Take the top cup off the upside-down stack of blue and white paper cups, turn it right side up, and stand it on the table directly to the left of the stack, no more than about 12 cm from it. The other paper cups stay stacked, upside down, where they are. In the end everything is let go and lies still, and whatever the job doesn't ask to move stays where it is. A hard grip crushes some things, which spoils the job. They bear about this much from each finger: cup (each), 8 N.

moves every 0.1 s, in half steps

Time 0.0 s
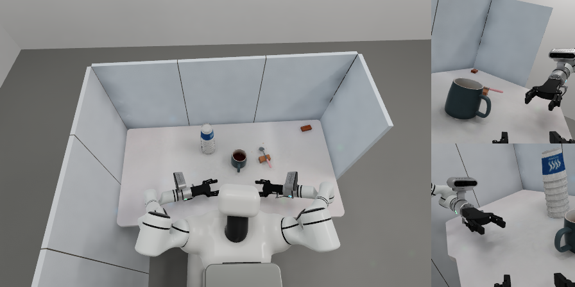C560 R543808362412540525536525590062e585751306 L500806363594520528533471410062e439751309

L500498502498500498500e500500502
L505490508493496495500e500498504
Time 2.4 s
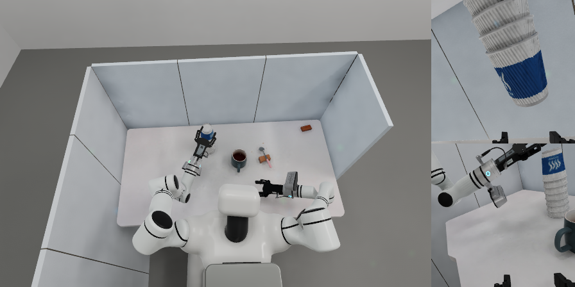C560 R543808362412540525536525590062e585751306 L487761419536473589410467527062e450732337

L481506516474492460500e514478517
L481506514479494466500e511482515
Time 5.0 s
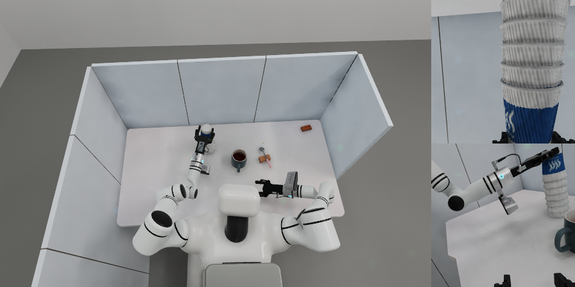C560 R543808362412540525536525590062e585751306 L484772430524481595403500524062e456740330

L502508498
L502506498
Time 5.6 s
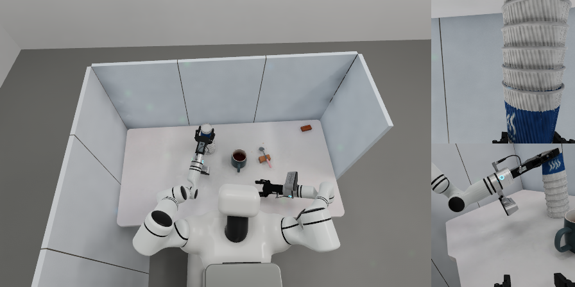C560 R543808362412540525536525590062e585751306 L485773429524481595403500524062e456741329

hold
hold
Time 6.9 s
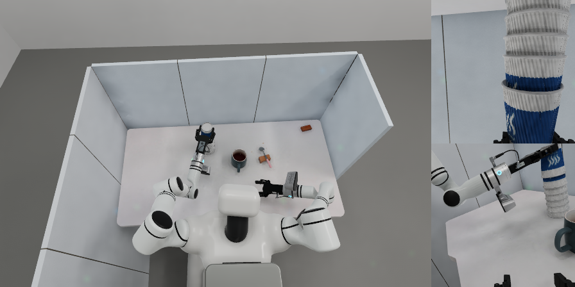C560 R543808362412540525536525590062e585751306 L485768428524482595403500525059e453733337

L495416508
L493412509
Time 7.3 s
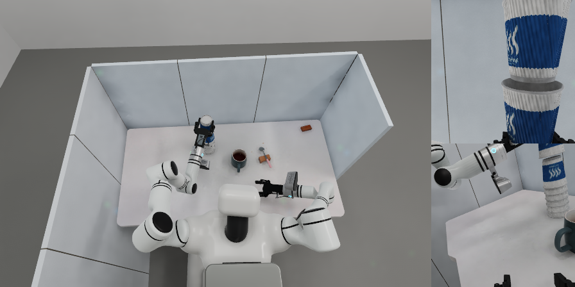C560 R543808362412540525536525590062e585751306 L485753429524482595403500525059e449718346

L494462505
L496484504
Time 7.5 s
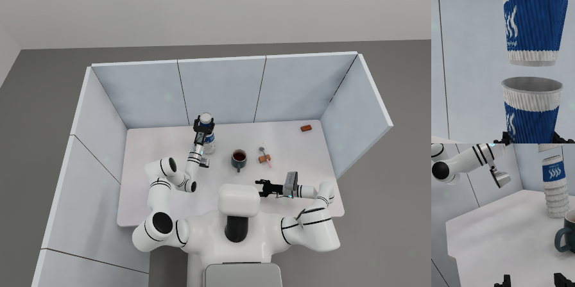C560 R543808362412540525536525590062e585751306 L485750429524481595403500525059e449715347

hold
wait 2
L500500500506494528500
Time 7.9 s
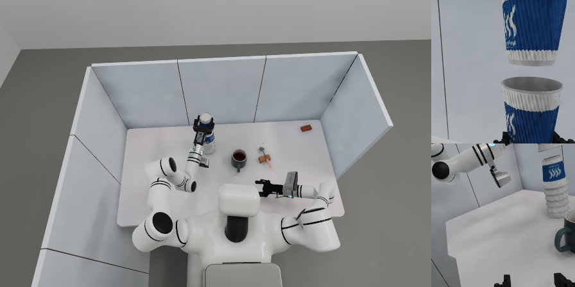C560 R543808362412540525536525590062e585751306 L484750429524481595403496524059e449715347

L500500500513490553500
L502500498519486579500
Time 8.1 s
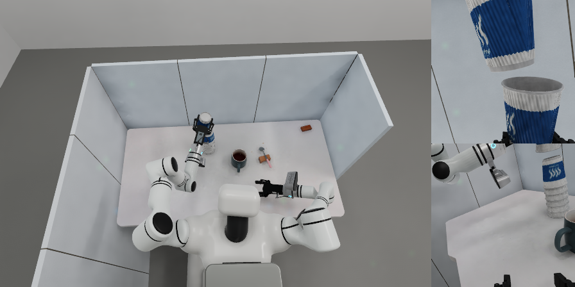C560 R543808362412540525536525590062e585751306 L484750429524482595406471518059e451714347

L504500498525482598500
L504498500527480602500
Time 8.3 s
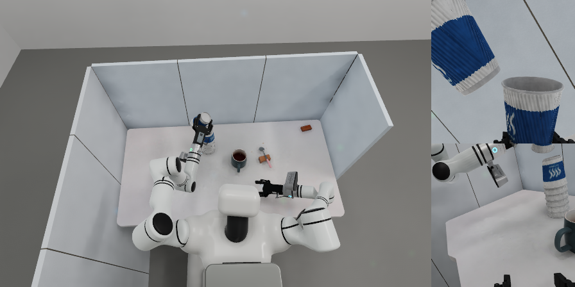C560 R543808362412540525536525590062e585751306 L484750429524482595423436507059e455714348

L506498499527480602500
L506496499527480602500
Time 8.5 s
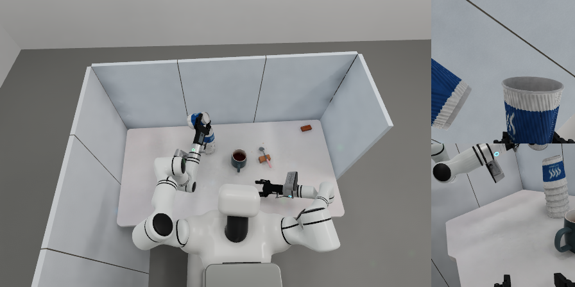C560 R543808362412540525536525590062e585751306 L484750430524482595454412495059e459713348

L506498499527482602500
L506498499527482602500
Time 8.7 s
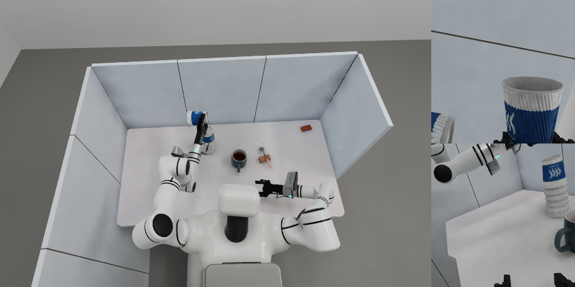C560 R543808362412540525536525590062e585751306 L484750430524482595492402483059e463713347

L506498497527480602500
L508498497527480604500
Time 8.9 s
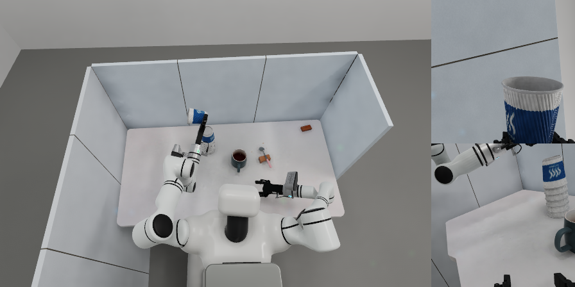C560 R543808362412540525536525590062e585751306 L484750430524482595531409474059e467714346

L508498497527482602500
L506500497525482602500
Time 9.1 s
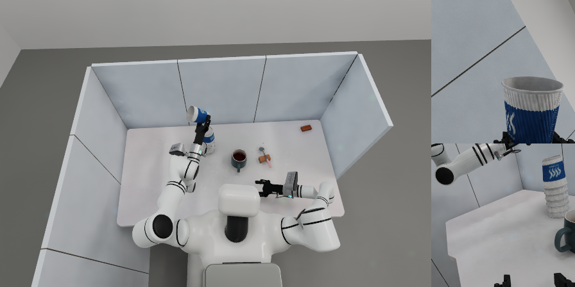C560 R543808362412540525536525590062e585751306 L484750430524481595565431470059e471714345

L506502499525480602500e521504492
L479514494508488564500e492494505
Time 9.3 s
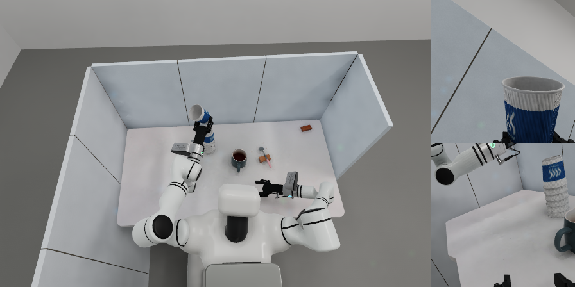C560 R543808362412540525536525590062e585751306 L484750429524483595586458470059e472714345

L447522491492496523500
L423522491487496513500
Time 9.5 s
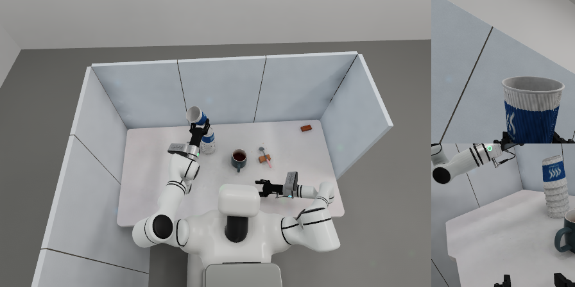C560 R543808362412540525536525590062e585751306 L478753428524488596589463473059e470713346

L451512494493496509500
L455520494493496509500
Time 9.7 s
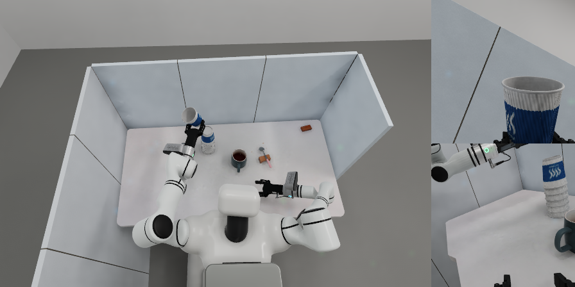C560 R543808362412540525536525590062e585751306 L473755427524491597590465475059e468712347

L449536490489498511500e466502507
L435546490485496513500e459502508
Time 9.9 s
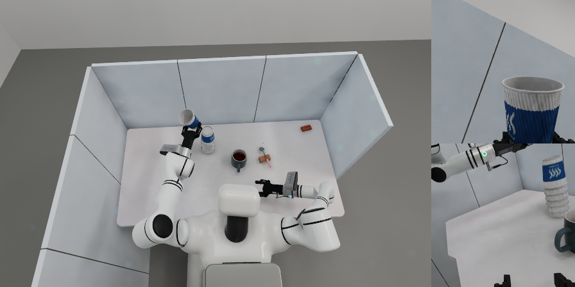C560 R543808362412540525536525590062e585751306 L468759426523496597592468477059e465712347

L455528496491496509500
L466536497493496509500
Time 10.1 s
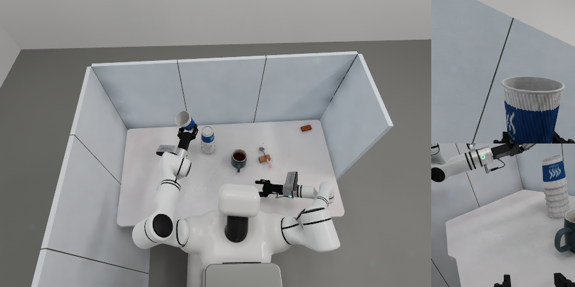C560 R543808362412540525536525590062e585751306 L464761426522500598593470479059e462713347

L467556495489496511500
L463570491485496511500
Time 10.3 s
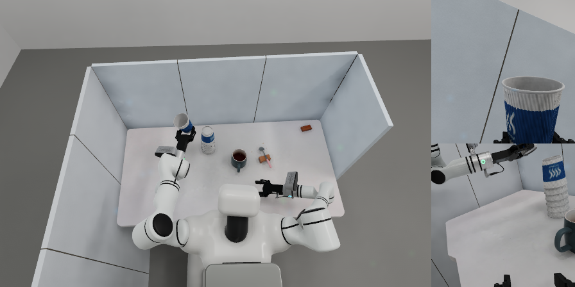C560 R543808362412540525536525590062e585751306 L461766426521503598594472481059e461714347

L479544494491498507500
L488548497491498509500
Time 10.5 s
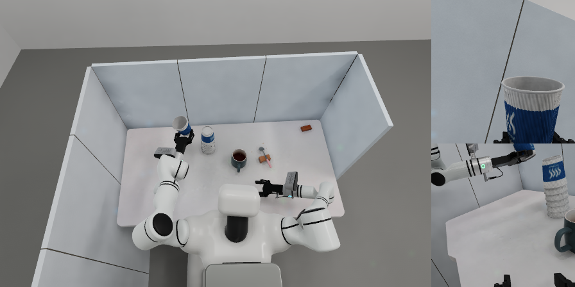C560 R543808362412540525536525590062e585751306 L459772425519509598595475483059e460716346

L492564499489498511500
L488578495485496513500
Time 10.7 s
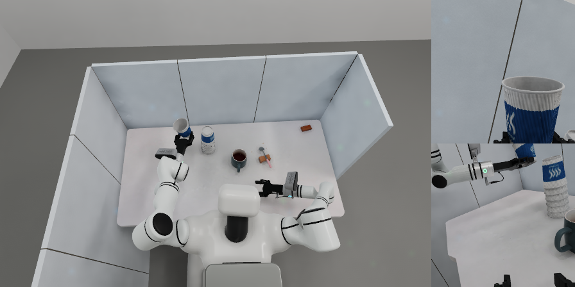C560 R543808362412540525536525590062e585751306 L458779425518513597597479485059e460718346

L492550495491498509500e486512495
L498550498491498507500e486512495
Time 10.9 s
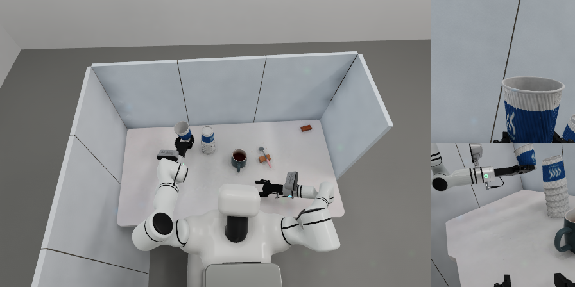C560 R543808362412540525536525590062e585751306 L457784425517517597597481486059e459720345

L494562503489496511500
L498576498485496513500
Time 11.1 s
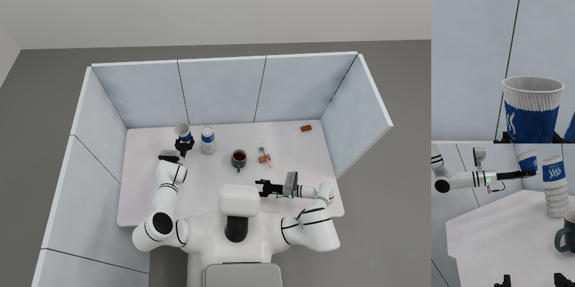C560 R543808362412540525536525590062e585751306 L457790425515522596598485489059e458722344

L502552496491498507500
L504550498491498507500
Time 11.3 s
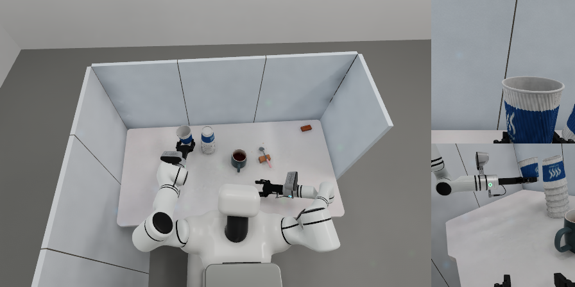C560 R543808362412540525536525590062e585751306 L457795425513526596599488490059e459724343

L502564500489498511500
L506578497485496511500e490528483
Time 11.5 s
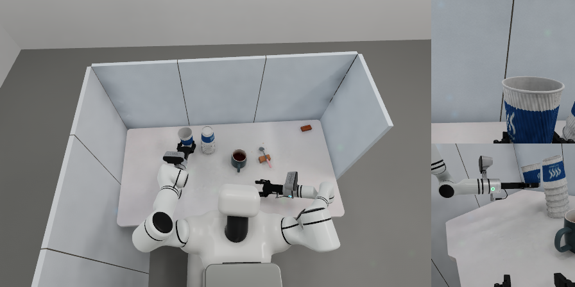C560 R543808362412540525536525590062e585751306 L458802425511530595599492491059e459726341

L504554496491496507500e485518489
L504550498491498507500
